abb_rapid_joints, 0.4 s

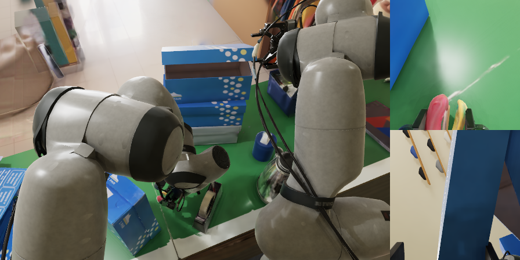R joints -18 42 -34 -91 85 56 -23, 576 -412 430, 27 96 -6, -38 5 -92, 78. L joints -38 38 -6 -127 61 141 -152, 384 -24 40, 28 44 -86, 80 -60 -5, 40. Camera -97 58 1003, 58 -24 -78, -38 -93 0
T_ROB_R: MoveAbsJ [-18.0,41.6,-33.9,-90.5,84.6,56.2,-23.2], vmax, fine, tool0;
T_ROB_R: g_MoveTo 77.7;
T_ROB_L: MoveAbsJ [-38.1,37.9,-5.7,-126.9,60.9,140.6,-152.1], vmax, fine, tool0;
T_ROB_L: g_MoveTo 39.7;

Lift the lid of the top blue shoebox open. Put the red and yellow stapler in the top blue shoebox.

T_ROB_R: MoveAbsJ [-17.1,40.0,-34.0,-92.5,84.8,57.3,-20.4], vmax, fine, tool0;
T_ROB_L: MoveAbsJ [-38.1,31.2,-6.8,-129.0,54.8,137.2,-145.0], vmax, fine, tool0;
T_ROB_L: g_MoveTo 0.1;
